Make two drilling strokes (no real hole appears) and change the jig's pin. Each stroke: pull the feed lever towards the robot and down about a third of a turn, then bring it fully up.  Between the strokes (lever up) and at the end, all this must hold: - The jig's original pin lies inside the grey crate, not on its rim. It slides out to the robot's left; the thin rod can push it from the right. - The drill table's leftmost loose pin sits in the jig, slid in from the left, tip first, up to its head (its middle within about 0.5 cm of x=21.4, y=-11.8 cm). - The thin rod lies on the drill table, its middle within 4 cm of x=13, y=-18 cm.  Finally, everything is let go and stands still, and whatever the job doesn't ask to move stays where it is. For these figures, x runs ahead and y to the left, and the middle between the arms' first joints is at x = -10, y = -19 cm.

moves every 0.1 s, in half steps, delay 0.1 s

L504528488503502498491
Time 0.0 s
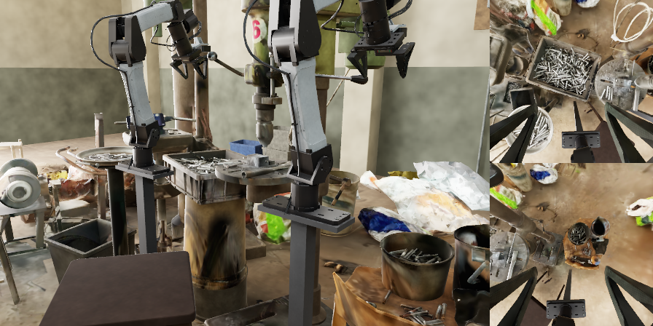C513 R590498510533587536574500432098 L457502626529589534575500434098

L507554478507502495491
L506570467508502494500
L507570464508502494490
L507572464507500493490
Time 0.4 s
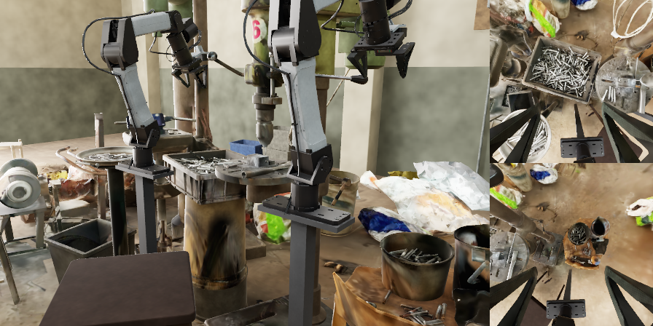C513 R590498510533587536574500432098 L458512623532587537573502431087

L509576467507498493500
L505558475504498495500
L505558475504496495490
L507562475507498493490
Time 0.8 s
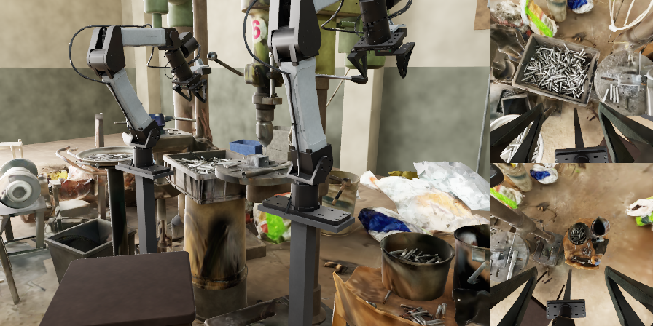C513 R590498510533587536574500432098 L460524617536584540571502430078

L507574468507498493495
L503556476504496495500
L507556475505496497490
L515558473508496494490
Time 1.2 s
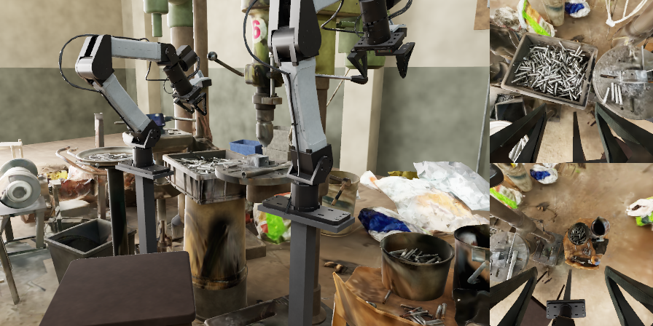C513 R590498510533587536574500432098 L461534612540581543569503428068

L516572463508496494495
L508554473505492494500
L512544472505490494489
L525542466507490493490
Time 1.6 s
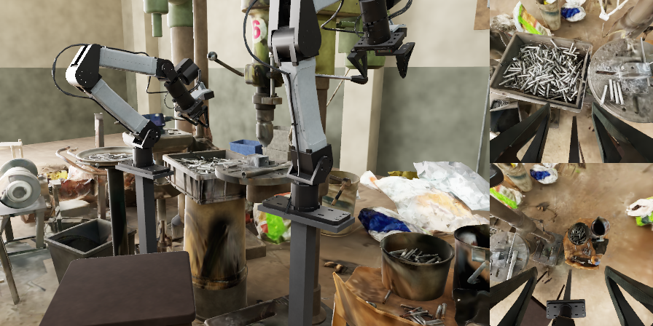C513 R590498510533587536574500432098 L465544605544578545567505426058

L531550457507492493495
L518538473505486494500
L522528475505484494491
L533522467507484493491
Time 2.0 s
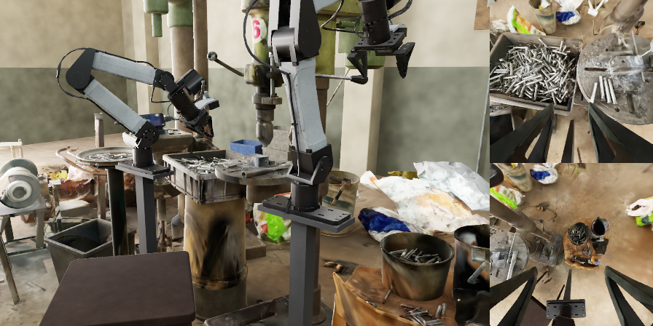C513 R590498510533587536574500432098 L471552597548575545564505423048

L543528456508486494495
L528524474507484495500
L531514474507482493492
L541508467506484491492
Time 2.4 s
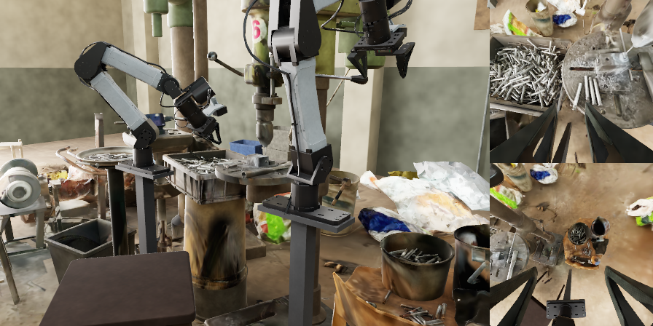C513 R590498510533587536574500432098 L478556589549573547563507423040

L553506457506488491500
L547492470505486487500
L558480468505486482492
L567478459506488481492
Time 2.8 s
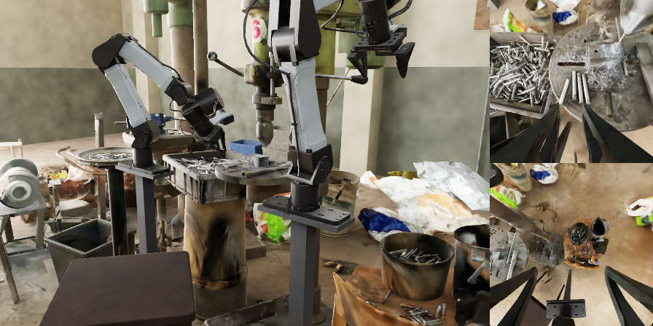C513 R590498510533587536574500432098 L483561581546574549563511423032

L577482450506490481500
L560484464505490482500
L560486464505490482492
L568488458506492484492
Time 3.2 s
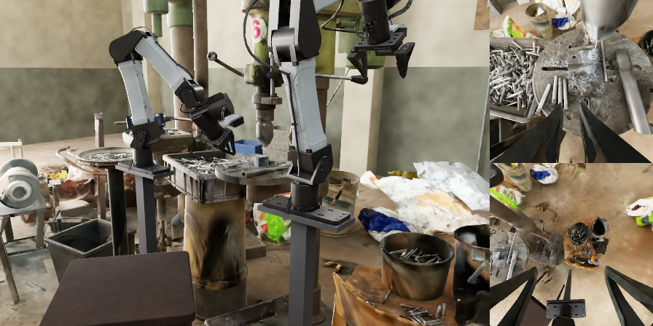C513 R590498510533587536574500432098 L492562573548571551564511424025

L579492448504494485500
L560488464504492485500
L565496482504492485500
L578506493504494485500
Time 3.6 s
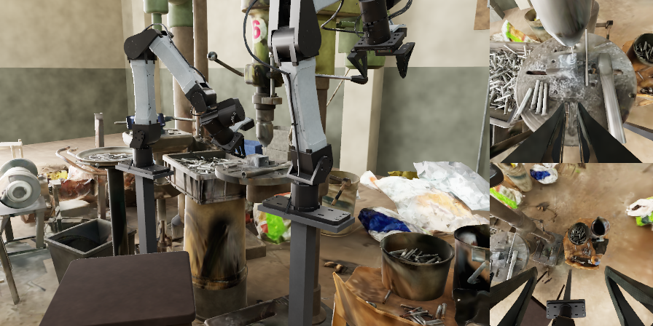C513 R590498510533587536574500432098 L501564566550568553564512424019

L574510498505496489500
L561512514507496495500
L554510529507496495500
L550508531507498495500
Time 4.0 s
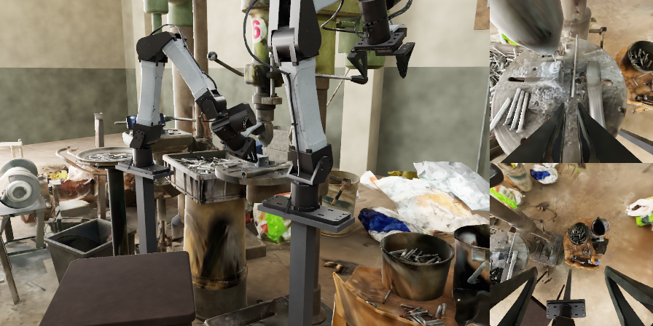C513 R590498510533587536574500432098 L511567565553566554566509425019

L543508527506500498500
L533504516
L531504513
L530504511
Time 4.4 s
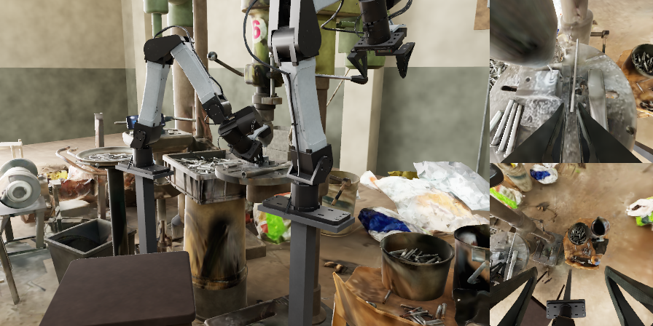C513 R590498510533587536574500432098 L515569568553564555566510426019

L528506512
L526506514
L528506512
L528504512
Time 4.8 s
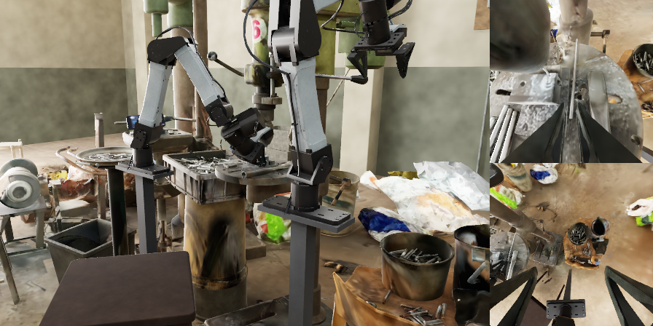C513 R590498510533587536574500432098 L517571570553564556566510425019

L526502509
L521500505
L519498504
L518496505
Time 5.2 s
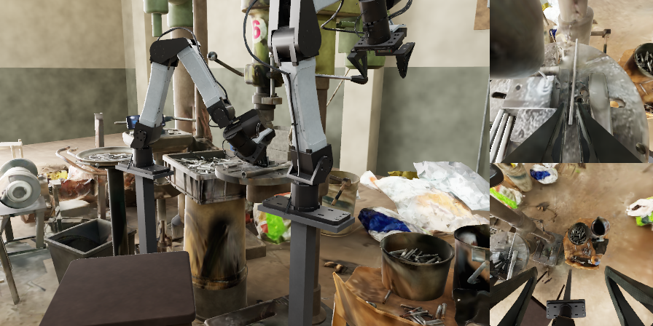C513 R590498510533587536574500432098 L519572571553564556566511425019

L518496505
L518494505
L517494503
L512496504
L507498503
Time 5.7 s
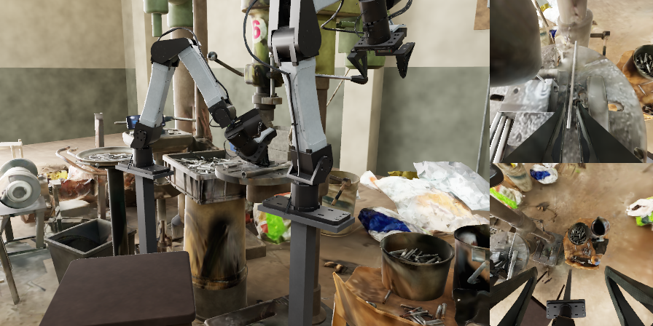C513 R590498510533587536574500432098 L520572571553564556566510425019

hold
hold
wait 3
L502506499496502501500
L502512499491502504500
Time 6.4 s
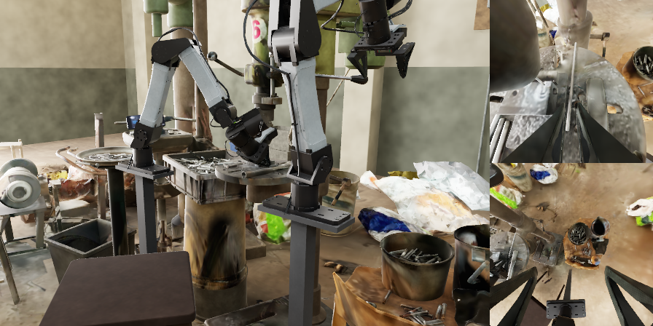C513 R590498510533587536574500432098 L521572571553564556566509426019

L500516500490506507500
L499518496490508510500
L499518498490508510500
L498516501491508508500
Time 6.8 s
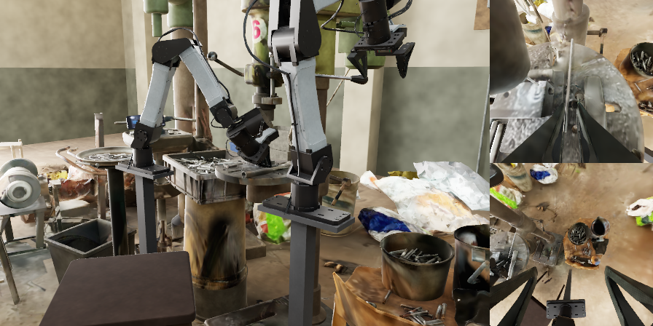C513 R590498510533587536574500432098 L521573571554567551563508423019

L497516502494508509500
L499516503492510510500
L498514504494508509500
L499514506493506507500
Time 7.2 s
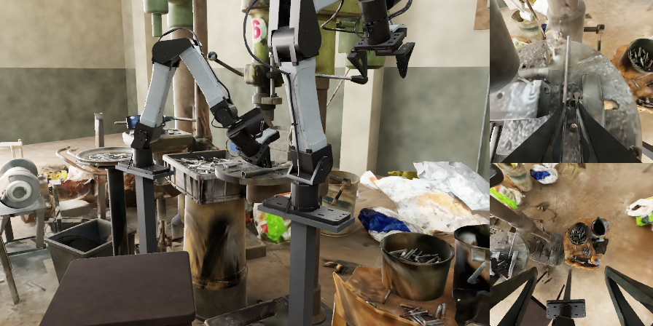C513 R590498510533587536574500432098 L522574570554569549561508421019

L497512507495504506500
L497512507495504506500
L497512507495504506500
L497512507495504506500
L497512507493502505500
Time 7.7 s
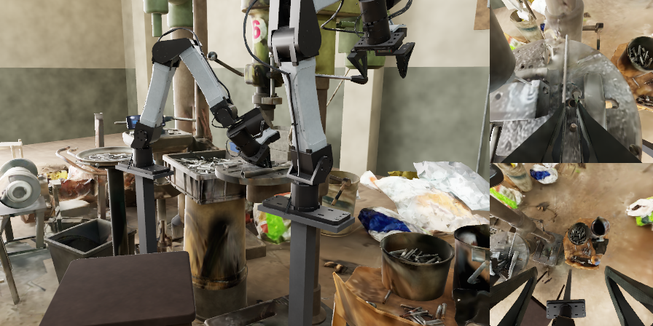C513 R590498510533587536574500432098 L522574570554569548560508420019

L496512508493502505500
L495500503500498500500
L492488498504496495500
L487486499507492493500
L482486498509490489500
L480488499509488489500
L473496499509488489500
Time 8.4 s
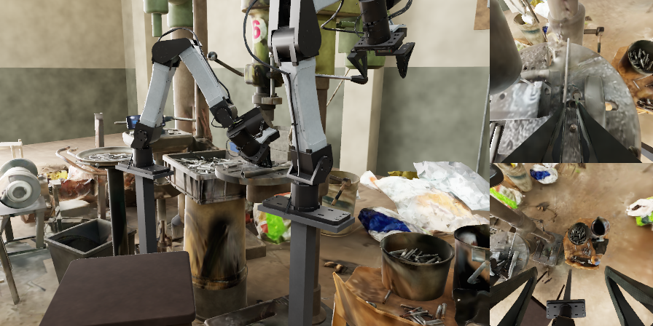C513 R590498510533587536574500432098 L522573570555566551562508422019

L468502500510488490500
L470504502508490494500
L475506503506494498500
L478506503504496499500
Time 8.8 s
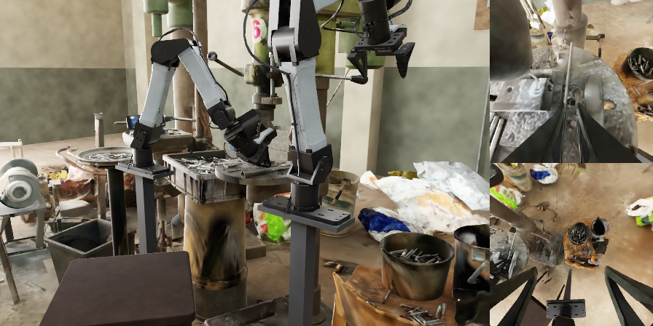C513 R590498510533587536574500432098 L521572569556562555565508425019

L478508503
L477508501
L478508500
L484504499
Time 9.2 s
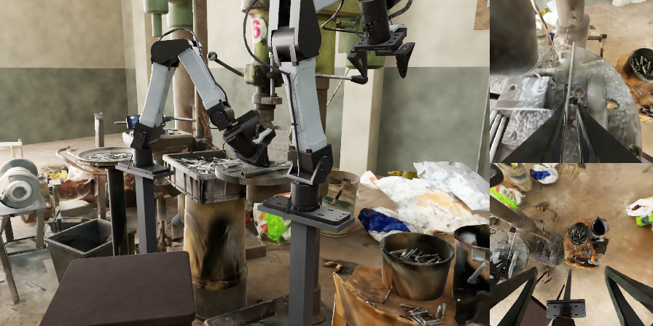C513 R590498510533587536574500432098 L520573570556561556566509425019

L492500498
L497498499
hold
hold
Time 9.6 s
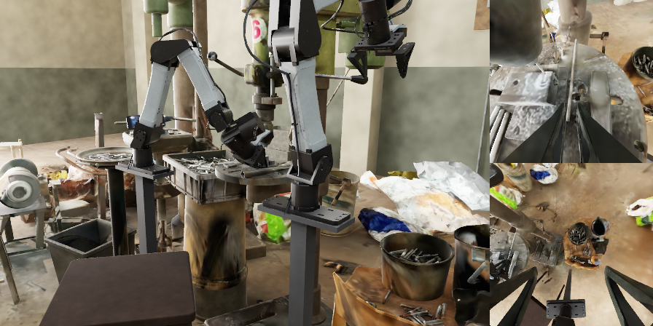C513 R590498510533587536574500432098 L518573570555561557566509426019

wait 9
L500498500497500499500
L501500502494498499500
L503506501494500502500
L502510499492502503500
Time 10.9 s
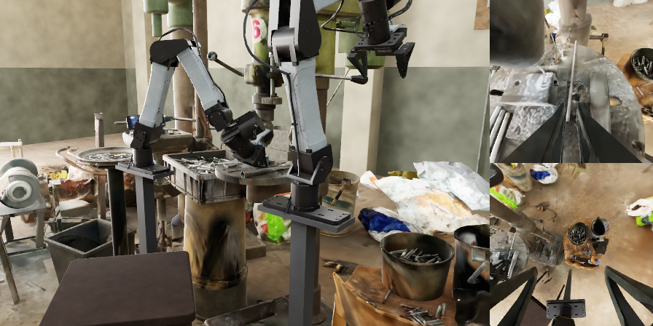C513 R590498510533587536574500432098 L518573569556561557567508426019

L502512496492504506500
L503514498492506506500
L504512499493506507500
L503512501495508506500
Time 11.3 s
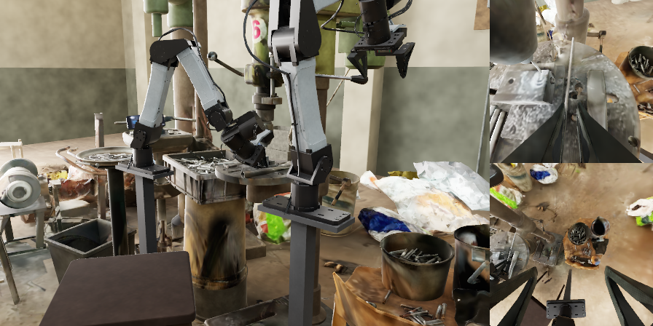C513 R590498510533587536574500432098 L518573568556563554565507424019

L503510501495506506500
L503510501496506505500
L503510501496504505500
L501510502496504505500
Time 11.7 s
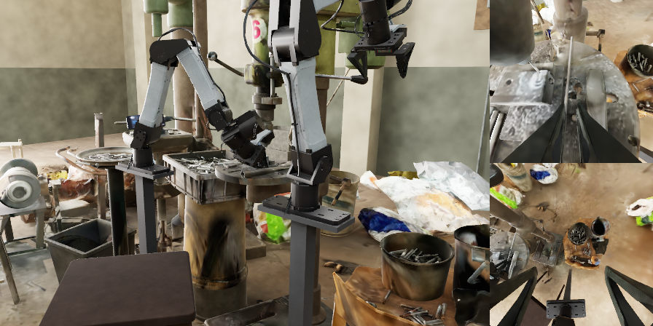C513 R590498510533587536574500432098 L519574568556564553564507424019

L503510501496504505500
L501510502
L502508499
L501506497
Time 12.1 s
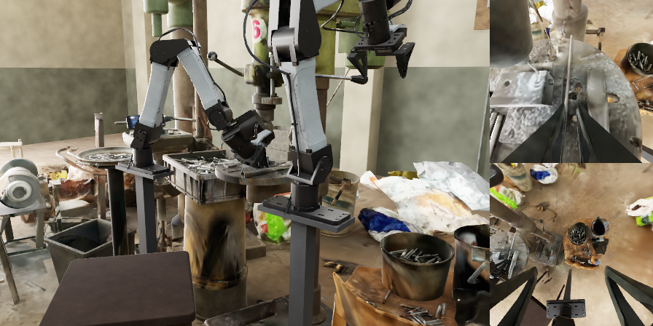C513 R590498510533587536574500432098 L519574569556565551563507423019

L501506497
L501504497
L500504500
hold
L500504500
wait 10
L501498504502494496491
L501492512504488492491
L499492513504488492500
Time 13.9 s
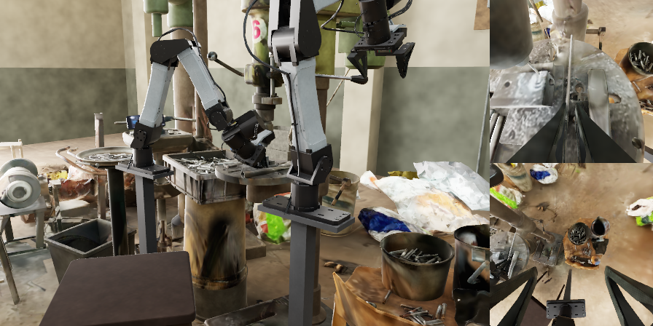C513 R590498510533587536574500432098 L519574569556565552563507423012

L498492511503488493500
L498492508503490493500
L498492508504492495500
L498492508504492495500
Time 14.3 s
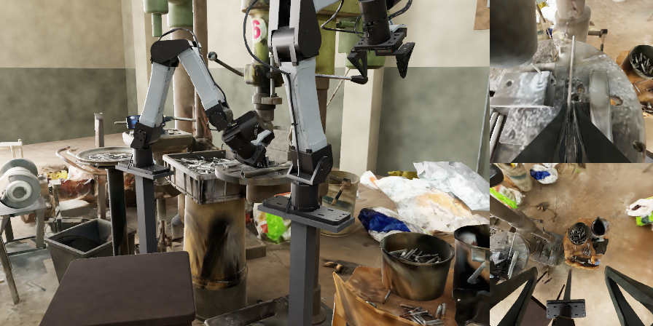C513 R590498510533587536574500432098 L519574570556564553565506424010

L498492508504492495500
L498492508502492496500
L499492506502494496500
L501488504502496496500
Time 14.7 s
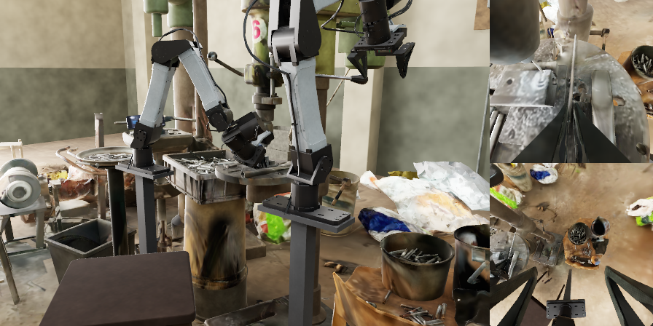C513 R590498510533587536574500432098 L518575570555564554566506426010

L502488503
L502488503
L502488503
L501490502
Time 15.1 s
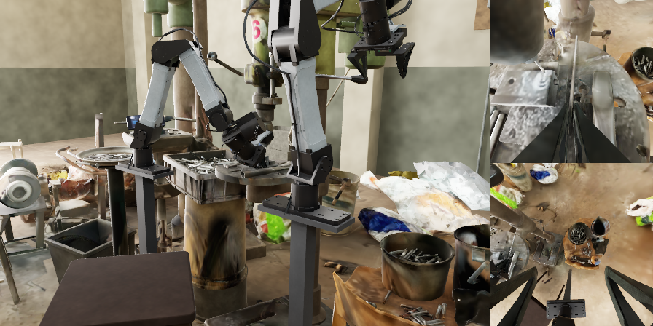C513 R590498510533587536574500432098 L518575570555564555567505426010

L501492502
L500492500
L500494500
L500494500
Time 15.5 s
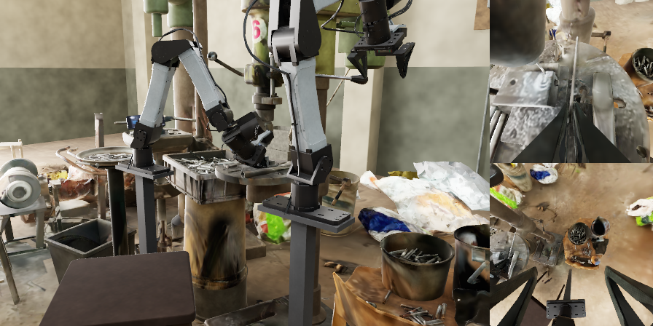C513 R590498510533587536574500432098 L518574571555563555568506427010

L500494500
L500494500
hold
hold
L502502496
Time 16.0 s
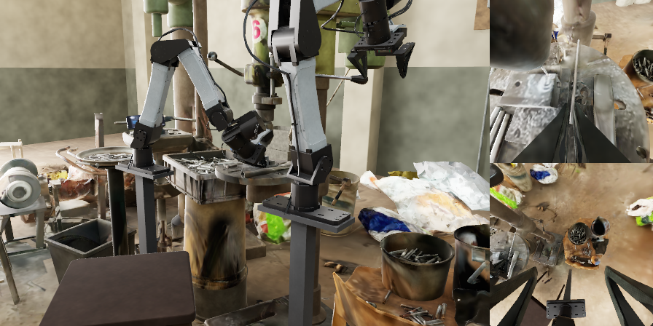C513 R590498510533587536574500432098 L518573571554562557568506427010

L502504496
L502504496
L501504497
L501504497
L501504497
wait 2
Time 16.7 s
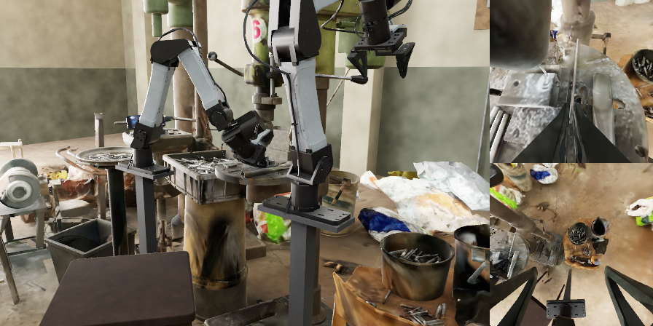C513 R590498510533587536574500432098 L518573571555562556568506427010

hold
L499506498499502503500
L495510496498502504500
L494512495496502505500
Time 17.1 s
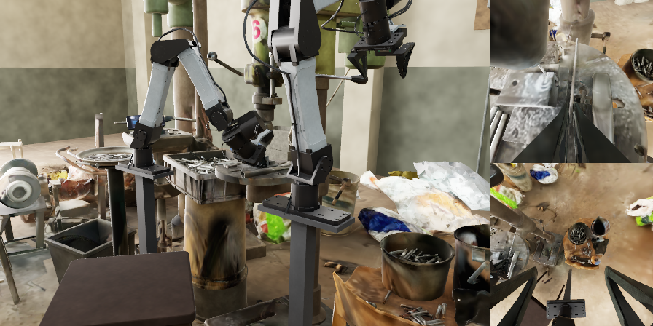C513 R590498510533587536574500432098 L519573570555563555568506426010

L493512493496504508500
L491512494496504508500
L494512495497504507500
L495508496
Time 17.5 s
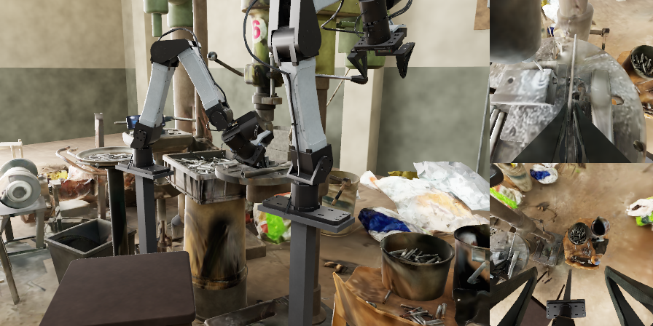C513 R590498510533587536574500432098 L518574570554565553566505425010

L495508496
L495510496498502504490
L495510496498502504490
L495510496496502505500
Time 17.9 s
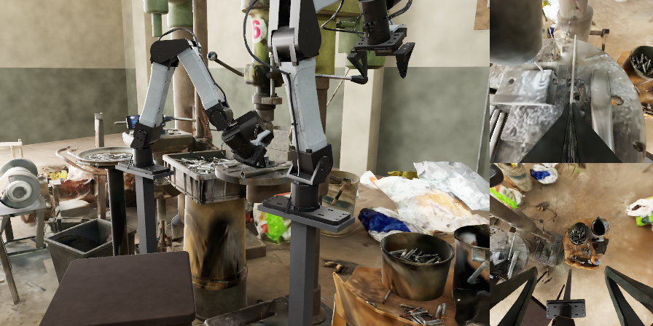C513 R590498510533587536574500432098 L518574570555565553566505425001

L493512497499502506500
L493512497499502506500
L493512497
L494510499
L494510499
L496508498
L496508498
L496508498
L496508498
L496508498
L497508499
L495508496497500502514
